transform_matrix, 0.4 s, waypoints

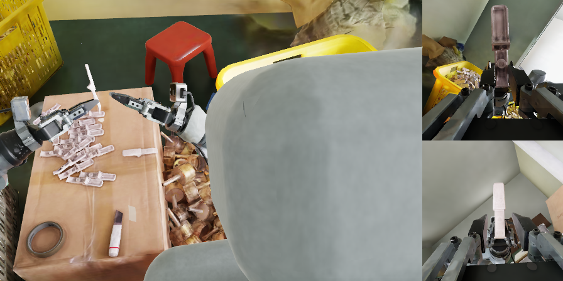R 478 209 323, 9 84 54, 79 26 -55, 35. L 465 255 325, 41 -90 16, -79 -26 55, 16. Camera -83 93 845, 62 -9 -78, -15 -99 0
right matrix: 0.600 0.795 0.094 0.478 -0.482 0.265 0.835 0.209 0.639 -0.546 0.542 0.323; gripper: 0.035
left matrix: 0.447 -0.794 0.412 0.465 0.357 -0.264 -0.896 0.255 0.820 0.548 0.165 0.325; gripper: 0.016

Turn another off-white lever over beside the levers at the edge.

right matrix: 0.610 0.785 0.105 0.483 -0.480 0.261 0.838 0.243 0.630 -0.562 0.536 0.347; gripper: 0.036
left matrix: 0.446 -0.795 0.412 0.465 0.358 -0.264 -0.896 0.255 0.821 0.547 0.167 0.325; gripper: 0.000
